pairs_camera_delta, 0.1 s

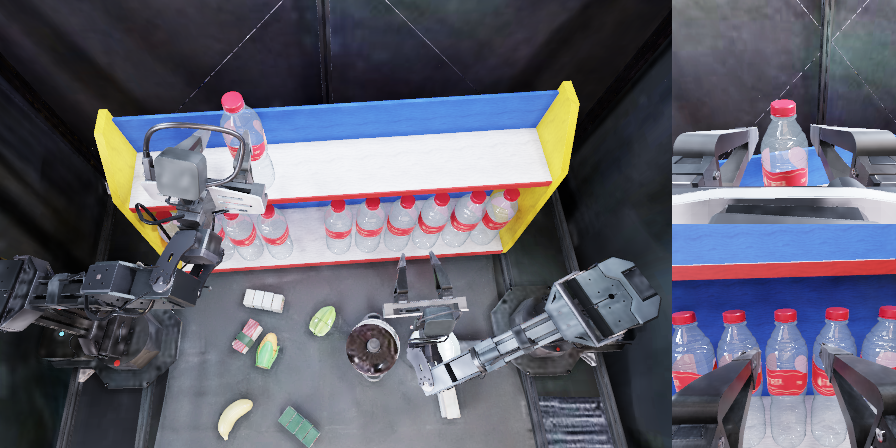R 154 65 813, -7 -97 22, 100 -7 2, 45. L -153 -121 589, 14 -90 41, 99 13 -4, 49. Camera 1038, -1 -41 -91

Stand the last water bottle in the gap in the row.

R: position x=+5 y=-14 z=-3 rotation rx=+0.5 ry=+0.3 rz=-0.3 grip=+1 | L: position x=-2 y=-2 z=-3 rotation rx=+0.1 ry=+0.2 rz=-0.1 grip=+1
